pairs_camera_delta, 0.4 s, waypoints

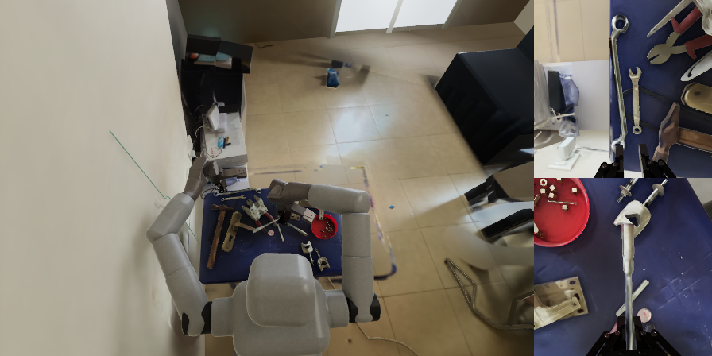R 89 202 1299, 13 60 79, -54 71 -45, 9. L -207 49 1397, 17 36 92, 13 92 -38, 18. Camera 1348, -2 -51 -86

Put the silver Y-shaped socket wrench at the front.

R: position x=-22 y=+44 z=-23 rotation rx=-1.5 ry=+11.8 rz=+24.7 grip=-9 | L: position x=+0 y=+0 z=+0 grip=-1
